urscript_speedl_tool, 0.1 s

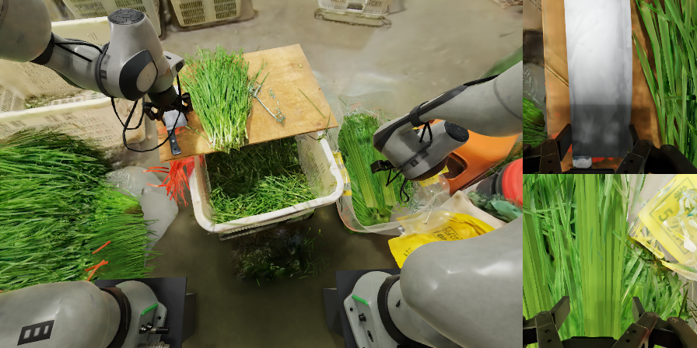R 490 855 394, -1 99 14, 100 0 9, 78. L -268 683 491, 0 100 1, 96 0 29, 68. Camera 699, 2 92 40, 100 -2 0

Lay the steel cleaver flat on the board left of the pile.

speedl(in_tool([0.000, 0.000, 0.000, 0.00, 0.00, 0.00]), a=5) # right
rq_move(30) # right
speedl(in_tool([0.000, 0.000, 0.000, 0.00, 0.00, 0.00]), a=5) # left
rq_move(172) # left
